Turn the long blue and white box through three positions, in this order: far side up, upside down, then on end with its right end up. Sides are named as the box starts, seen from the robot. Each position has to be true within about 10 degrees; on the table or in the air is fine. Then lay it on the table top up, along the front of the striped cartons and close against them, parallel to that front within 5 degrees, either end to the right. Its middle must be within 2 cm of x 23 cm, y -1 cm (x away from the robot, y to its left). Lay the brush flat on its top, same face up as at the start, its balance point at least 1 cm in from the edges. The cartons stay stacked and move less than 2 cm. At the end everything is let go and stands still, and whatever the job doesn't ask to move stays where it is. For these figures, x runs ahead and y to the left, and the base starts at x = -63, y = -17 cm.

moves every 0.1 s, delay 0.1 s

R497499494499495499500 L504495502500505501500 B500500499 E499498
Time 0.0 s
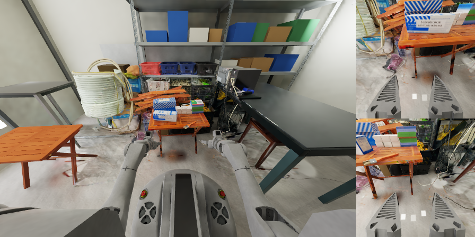C533 R570664413501565576600499499119e558603266 L451665412498566575600502500119e439603267 E500533

R495498488498490498500 L508489505500509503500
R493499480496485497490 L510483507500513504500
R491499476495483496490 L512481507500515505500
R492497475495483495490 L511479506500516506500
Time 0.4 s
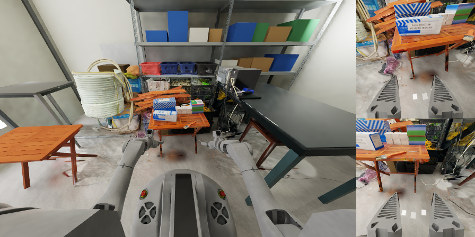C533 R566663407489568572598496518108e567604264 L456660413508567574598507483119e432600270 E500533

R493496476496483495495 L512478506500516505500
R493494480496482495492 L510476506500516506500
R493492482495482495495 L511476506500516506500
R495487487496483494492 L511474505500516506500
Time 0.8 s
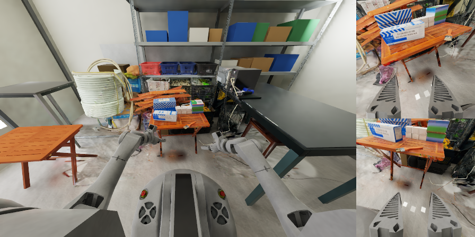C533 R561661398476574563590493543097e582602264 L463652415521568570591513460119e421593277 E500533

R496484491496483494494 L511473504500515506500
R495482492496483494492 L511472503500515507500
R497479494496483493495 L512471502499516507500
R496476492496483493492 L512469501499515507500
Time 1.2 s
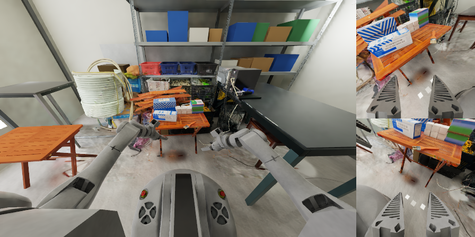C533 R557656392467580550575490565086e596595271 L470643414530572563578520440119e413583286 E500533

R497473493497484493494 L511467502500515507500
R497472492497484493491 L513466500500515507500
R496471490496484493494 L512464499500515507500
R496468489497484493492 L513462497500515508500
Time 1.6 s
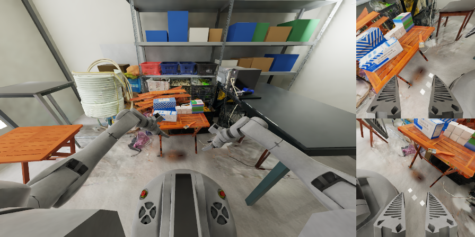C533 R553648386464586536556490582073e607585280 L477633412536576553560524424119e407570296 E500533

R496466489498484492495 L512461497500515508500
R497465487498483492492 L512459497501514509500
R497463487498484492495 L513458496501514509500
R497462486499484492492 L514458494501514509500
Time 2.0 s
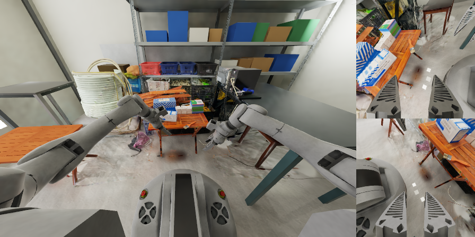C533 R550635377467592520531491595061e615571290 L484619406537583542536529411119e405554306 E500533

R496461484500483493494e517458518 L513457494501513510500
R498462484501482494492e519457514 L513457493502514510500
R502458488502483495495 L512456493502513510500
R501462490502482496492 L508460495502513511500e505446516
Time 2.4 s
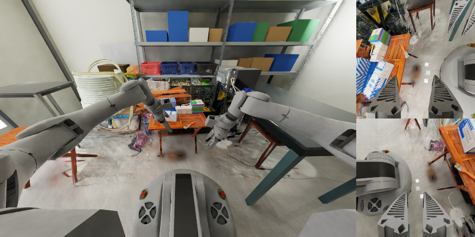C533 R548622368471595510505491599050e620558295 L490607400532588534514531406119e407538313 E500533

R502467493502481497494 L507460498502513511500e507443514
R502480498502489499500e508475504 L500466508504507506500
R502486506502497500500 L500481507503502501500
R501496504 L500497500
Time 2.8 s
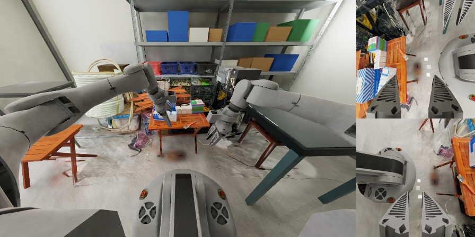C533 R549616367471595508492489599045e623551296 L490598401528590534503535406119e408527316 E500533

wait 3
B505499502
B510499503
B515498504
B519498505
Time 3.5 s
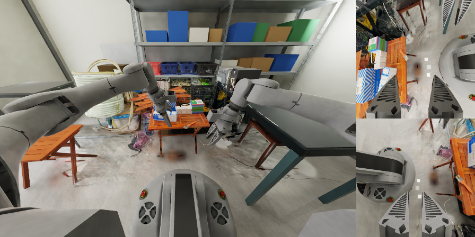C533 R548616368471595508492489599045e623550298 L490598402528590534503535406119e408527316 E500533

B521498505
B522497506
B522497506
B522496506
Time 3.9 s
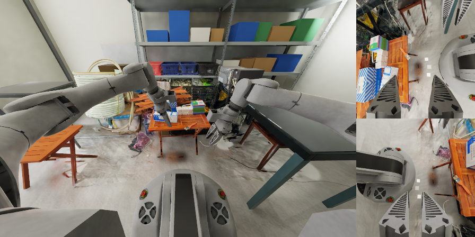C534 R547612366471595508492489599045e621547295 L489594399528590534503535406119e406523314 E500533

B521496506
B521496506
B521496506
B521496506
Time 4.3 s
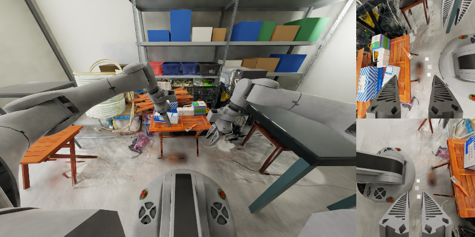C533 R547615365471595508491489599045e621550295 L488597398528590534503535406119e406526312 E500533

B522496506
B522496506
B522496505
B522496506
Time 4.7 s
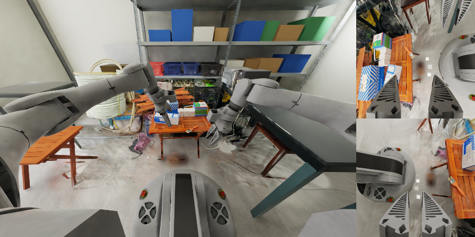C533 R548615362471595508491489599045e622550291 L489597395528590534503535406119e407526310 E500533

B522497506
B522497506
B522497506
B521496506
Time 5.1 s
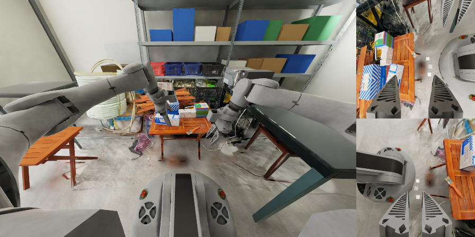C534 R546615363471595507490489599045e622550294 L488597396528590535505535406119e407526309 E500533

B521496506
B521496506
B521496505
B522496505
